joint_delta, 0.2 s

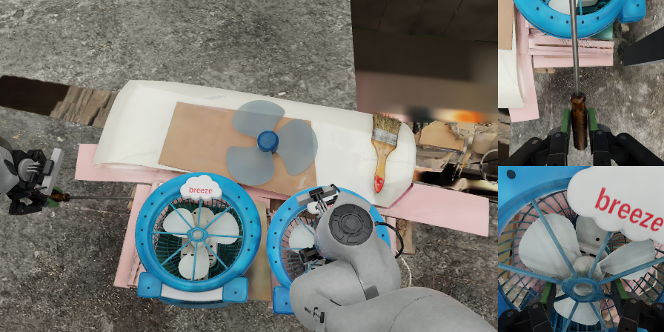R joints 8 -8 12 -161 -7 160 1, 378 -146 149, 14 -3 -99, 46 -88 9, 64. L joints 17 -15 12 -140 -14 117 128, 383 431 284, 0 -30 -95, -100 0 0, 19. Camera 78 -7 1261, 39 5 -92, 12 -99 0

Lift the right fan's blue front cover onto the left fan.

R500500500500500500500460 L500500500500500500500481
